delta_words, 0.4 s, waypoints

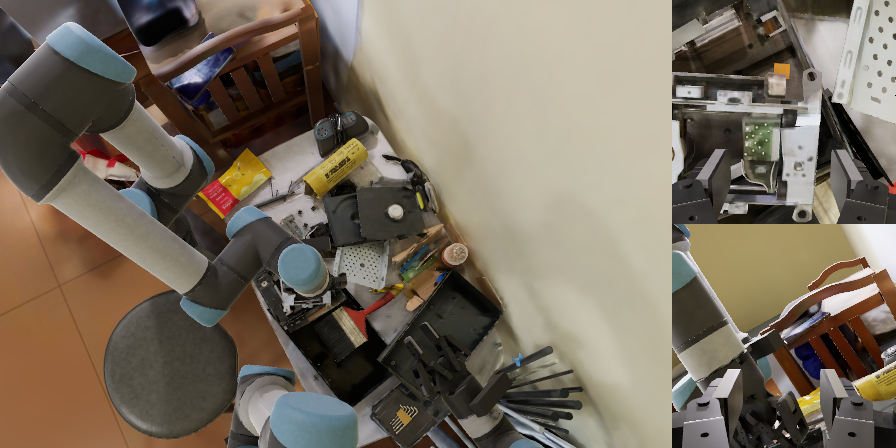R 161 1029 -22, -60 0 80, 69 50 52, 41. L -37 1195 85, 8 100 -6, 99 -7 11, 52. Camera 1318, 0 98 19, 100 0 0

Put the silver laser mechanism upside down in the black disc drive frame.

R tipaway 0 close 1 L left 6 up 95 away 5
